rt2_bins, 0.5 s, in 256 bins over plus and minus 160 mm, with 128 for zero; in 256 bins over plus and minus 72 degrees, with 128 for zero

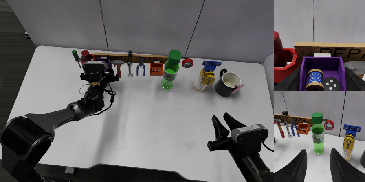R 238 -221 347, 89 36 -28, 36 -93 -4, 29. L 472 188 199, 94 6 -34, 7 -100 2, 54. Camera -4 -7 938, 46 5 -89, 12 -99 0

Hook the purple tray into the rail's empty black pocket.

0 128 128 128 128 128 128 184 128 128 128 128 128 128 146
